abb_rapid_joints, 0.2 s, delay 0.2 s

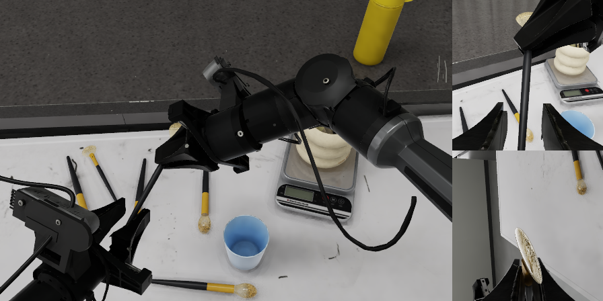R joints 27 104 -90 59 58 6, 324 57 273, 6 84 -53, 4 -53 -84, 6. L joints -54 55 -28 92 22 -107, 252 101 254, 82 -47 -33, -49 -87 2, 27. Camera 8 -8 717, 59 -2 -81, -4 -100 0
T_ROB_R: MoveAbsJ [27.3,103.8,-89.6,58.7,58.4,5.7], vmax, fine, tool0;
T_ROB_R: g_MoveTo 6.5;
T_ROB_L: MoveAbsJ [-54.1,54.5,-28.4,91.9,21.7,-106.9], vmax, fine, tool0;
T_ROB_L: g_MoveTo 27.1;

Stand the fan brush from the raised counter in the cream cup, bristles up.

T_ROB_R: MoveAbsJ [25.1,103.5,-90.5,56.2,59.4,2.4], vmax, fine, tool0;
T_ROB_R: g_MoveTo 0.0;
T_ROB_L: MoveAbsJ [-62.6,45.9,-30.6,68.3,33.4,-86.0], vmax, fine, tool0;
T_ROB_L: g_MoveTo 29.7;
